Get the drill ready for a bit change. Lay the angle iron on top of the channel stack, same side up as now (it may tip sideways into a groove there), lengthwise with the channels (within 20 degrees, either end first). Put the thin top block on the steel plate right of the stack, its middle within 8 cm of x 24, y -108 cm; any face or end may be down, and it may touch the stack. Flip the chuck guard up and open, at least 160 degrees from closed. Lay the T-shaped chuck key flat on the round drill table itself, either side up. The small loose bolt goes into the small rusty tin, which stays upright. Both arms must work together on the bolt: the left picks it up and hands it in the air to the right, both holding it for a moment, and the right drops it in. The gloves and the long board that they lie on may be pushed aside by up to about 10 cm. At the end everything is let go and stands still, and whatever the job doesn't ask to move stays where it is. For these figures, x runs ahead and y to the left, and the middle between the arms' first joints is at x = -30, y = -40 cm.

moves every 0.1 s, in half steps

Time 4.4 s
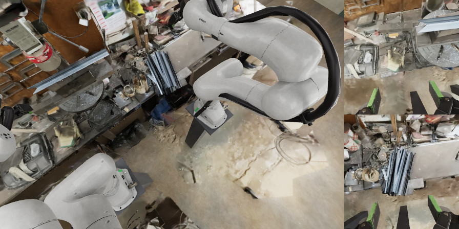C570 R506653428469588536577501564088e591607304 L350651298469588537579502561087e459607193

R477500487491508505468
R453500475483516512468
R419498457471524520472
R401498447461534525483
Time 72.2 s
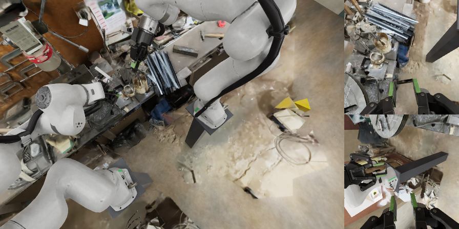C570 R451673371459561433533579552030e557581341 L430686344529583548585500447035e388593207

R472548462 L580508592512500492490
R474542466 L555504568509500495490
R477538468 L542504550505500497490
R487518484 L517496524
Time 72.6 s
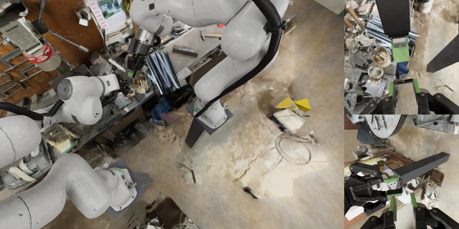C570 R446681364459562433533579552030e554581342 L441688357532579552585500447035e390586228

R495506496 L505494509
R497496503 L497496500
L500496500
L500494500
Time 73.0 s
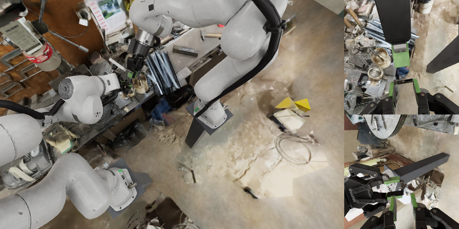C570 R446682365458562433533579552030e554581342 L441688357532579552585500448035e390586229

L502494501
hold
hold
hold
R493510486500500500494
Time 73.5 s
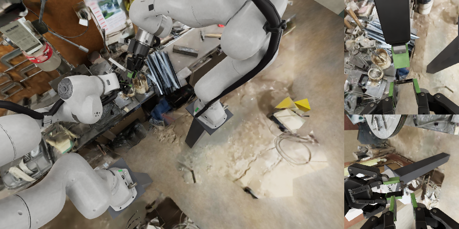C570 R445681364458561433532579552029e553581343 L441687357533579552585500447035e390586229

R485522475500500500494
R478532469
R477532471
R484524479
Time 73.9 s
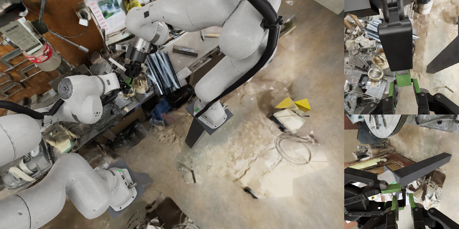C570 R441687358458561433532579552024e551581344 L441687357533579552585500447035e390586229

R490518484
R495510493501502498476
R497504497501502498476
R498502499500500500480
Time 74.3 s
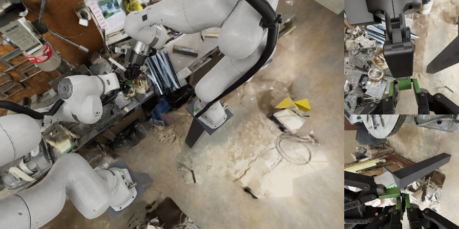C570 R440689356458562434533578552009e550581344 L441687357533579552585500447035e390586229

R498500499499500502490
R498498499499498502492
R498498499500500500492
R498498499500500500492
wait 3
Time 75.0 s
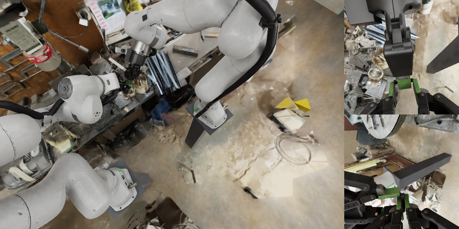C570 R440689357458562433533579552008e550581344 L441687357533579552585500447035e390586229

L500500500502500501518
L500498497502500501518
L490488481500500500517
R505504504 L475478467500500500508
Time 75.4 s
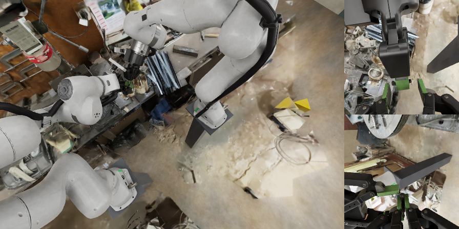C570 R440688356458562433533579552007e550581345 L440686356532579552585500447053e389588225

R509510523 L458464447503502500500
R513510541 L453462438506504499500
R516522560507498501493 L429462426513508497500
R516534565514496499493 L412462418520514498500
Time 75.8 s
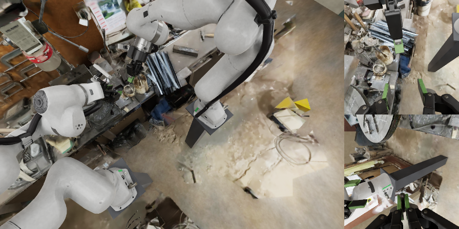C570 R442690363458563435532578554007e549581347 L431679345534576555583503445053e383597203

R518564564532498495493 L397462411525516495500
R517586561548498495493 L396462412526516493500
R517600555558498496493 L382452426527514486460e478794376
R517600555558496496493 L362444426529514480460e544744396
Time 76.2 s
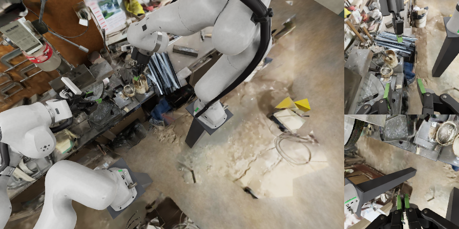C570 R446709378461584462533552579007e544581349 L408668329545562564578508438045e375643172

R503608559558490496493 L350440434527506476460e574652429
R490618559558482496493 L372444454520502472460
R465624552551472498493 L393440492515502469470
R449624546544464500493 L387430508515504463479e444496527
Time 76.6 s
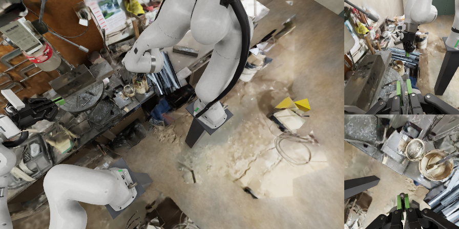C570 R443733389466594492517514597007e526587362 L380655321556540572579500439007e382663165

R430620541537458499493 L383434526516502464488e434474536
R422616535531456497493 L384442537515498469500
R423602528525464495493 L402452572513500472500
R429594527522474495493 L413462600513504475500e395476587
